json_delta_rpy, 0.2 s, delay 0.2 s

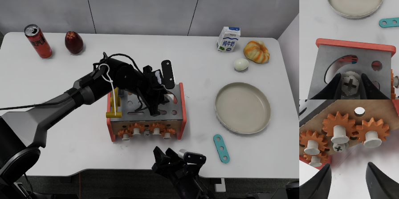R 159 -62 116, 77 42 -48, 6 -80 -60, 39. L 305 -56 200, 13 -56 -82, -98 -18 -3, 20. Camera -2 -5 851, 41 -1 -91, 3 -100 3

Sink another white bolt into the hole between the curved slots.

{"right": {"position": {"x": -0.3, "y": 0.0, "z": -0.1}, "grip": 0.38}, "left": {"position": {"x": -0.1, "y": -0.3, "z": -3.7}, "rotation": {"roll": 0.4, "pitch": 0.4, "yaw": 0.4}, "grip": 0.00}}
